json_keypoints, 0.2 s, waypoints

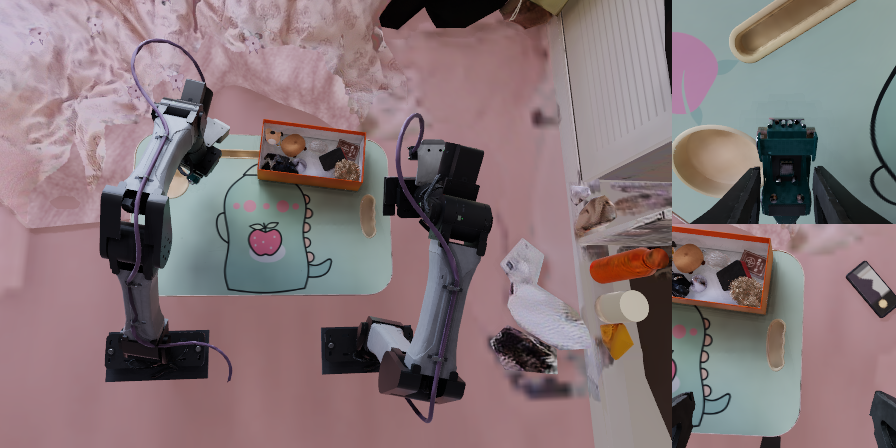R 277 -269 306, 46 3 -89, 3 -100 -2, 90. L 398 153 68, -4 0 -100, -50 -86 2, 26. Camera 8 -3 1164, 23 -13 -96, -3 -99 13
{"right": {"points": [222.1, -272.2, 412.1, 275.4, -213.8, 306.5, 278.9, -323.3, 304.6]}, "left": {"points": [402.0, 152.9, 188.1, 386.1, 132.7, 68.6, 409.4, 172.7, 67.7]}}

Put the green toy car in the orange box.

{"left": {"points": [406.1, 120.9, 222.1, 404.4, 107.1, 102.5, 412.2, 125.5, 101.9]}}
